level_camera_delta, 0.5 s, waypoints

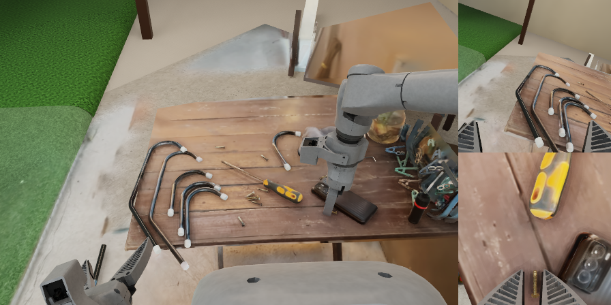R 236 749 641, -3 100 1, 34 0 94, 18. L -232 621 421, -4 39 92, 94 -30 16, 119. Camera 769, -2 65 76, 100 3 0

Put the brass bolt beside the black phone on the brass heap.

R500504500500500500495 L500500500500500500499
